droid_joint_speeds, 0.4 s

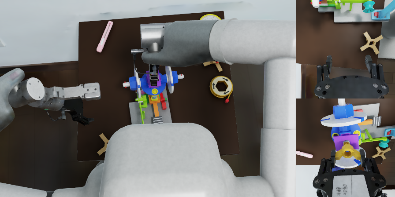R joints 102 5 -128 -81 -110 -48 -34, 402 -4 232, -1 1 -100, -100 -3 1, 47. L joints -56 73 89 -111 -29 21 -41, 308 201 193, 7 -49 -87, -99 -13 -1, 67. Camera 10 23 1291, 28 -1 -96, -3 -100 0

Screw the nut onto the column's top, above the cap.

[-0.04, 0.04, -0.01, -0.01, -0.03, 0.04, 0.02, 0.52, 0.00, 0.00, 0.00, 0.00, 0.00, 0.00, 0.00, 0.02]
